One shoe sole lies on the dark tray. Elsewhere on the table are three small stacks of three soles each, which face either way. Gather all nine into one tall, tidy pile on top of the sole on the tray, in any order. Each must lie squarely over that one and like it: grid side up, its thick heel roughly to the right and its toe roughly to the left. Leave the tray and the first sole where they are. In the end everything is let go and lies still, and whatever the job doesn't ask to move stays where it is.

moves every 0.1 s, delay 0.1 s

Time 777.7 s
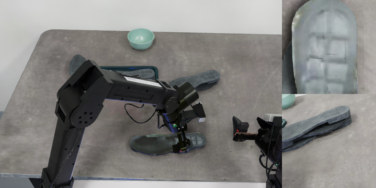C547 R580678388475526593594529517088 L533701381534594503510499400086

L503502503
L503503503
L502502503
L501500503
L501499504
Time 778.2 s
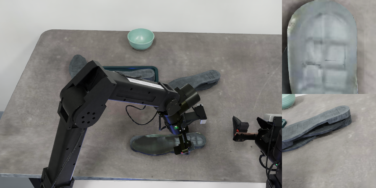C547 R580678388475526593594529517088 L535703381534594503510499400086

L501499503
L500499502
hold
hold
hold
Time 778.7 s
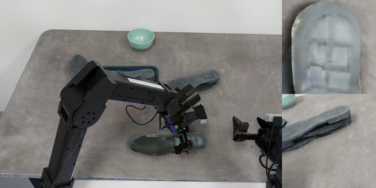C547 R580678388475526593594529517088 L535703381534594504511501401086

hold
L505500501499501500500
L510500502
L507501500499501500484
L502502497498501501484
L500501498498501501490
L500501498
